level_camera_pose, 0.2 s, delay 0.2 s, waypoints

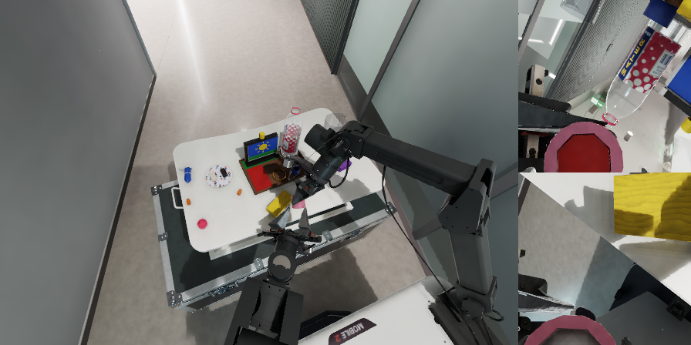R 115 593 306, -51 78 -36, 56 62 55, 38. L 106 601 276, 32 1 95, -83 49 27, 48. Camera 709, 0 83 56, 100 0 0
R529648327449578464556562555038 L526650319532501595417549527048

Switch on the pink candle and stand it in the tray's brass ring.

R526647327447575461559566546000 L524650314532501595420554527045
